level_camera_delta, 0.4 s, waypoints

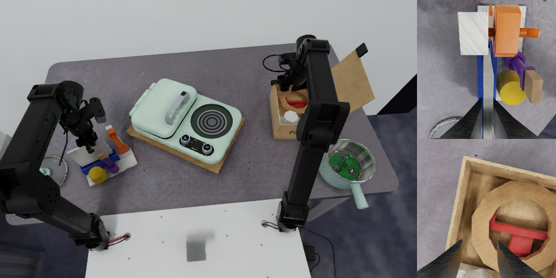R 292 723 624, -3 97 24, 99 -1 14, 34. L -393 712 396, -1 100 0, 49 0 -87, 9. Camera 865, -1 87 50, 100 1 0

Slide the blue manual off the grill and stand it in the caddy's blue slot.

R500500500500500500501 L502506495498501499491
